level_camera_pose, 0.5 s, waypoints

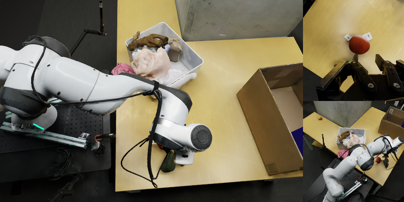R 100 856 233, -13 96 24, 76 -6 65, 46. Camera 1017, 1 89 45, 100 -1 0
R525714308487596524576494565046

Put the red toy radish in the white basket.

R530725288484594531589500546046
